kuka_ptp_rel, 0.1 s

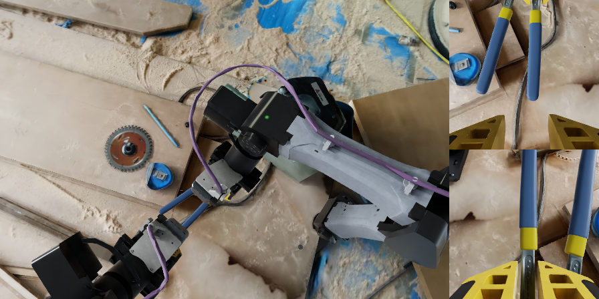R joints 16 83 72 -73 -40 -81, 222 -38 174, -10 63 -77, 99 16 0, 10. L joints -5 67 66 -75 33 70, 205 101 210, 16 -56 -81, -98 -20 -5, 28. Camera 152 1 769, 21 -16 -96, -62 -78 0

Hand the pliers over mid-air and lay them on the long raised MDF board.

R: GRIP(0.0)
L: PTP_REL {A1 -0.07, A2 -0.08, A3 -0.02, A4 0.10, A5 0.03, A6 -0.11}
L: GRIP(27.9)
